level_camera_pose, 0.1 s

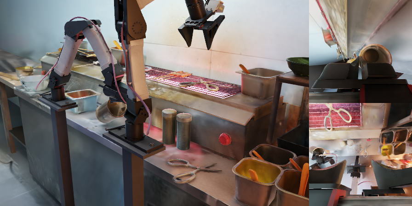R 161 136 1076, 36 88 31, 66 0 -75, 87. L -168 429 1378, 29 44 85, -5 89 -44, 5. Camera 575, 0 32 95, 100 0 0
R540534519536588531566500425087 L458607595529544585495589456005

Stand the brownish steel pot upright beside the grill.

L458604594532555577504581441000
